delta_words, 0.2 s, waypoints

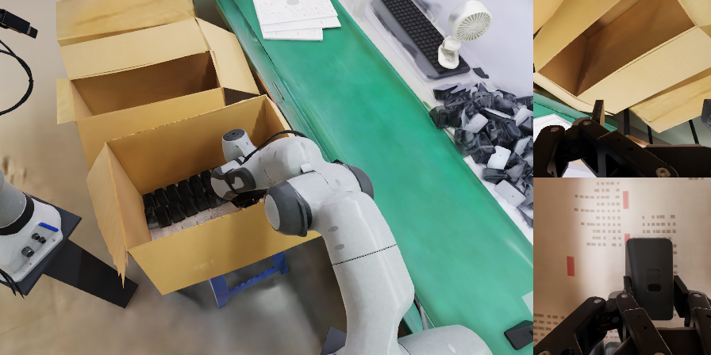R -59 1192 525, 11 96 -26, -93 0 -38, 38. L -574 565 699, 18 87 45, -92 -1 39, 87. Camera 962, 0 88 48, 100 0 0

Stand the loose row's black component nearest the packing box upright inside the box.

R down 7 away 2 tipaway 0 close 38
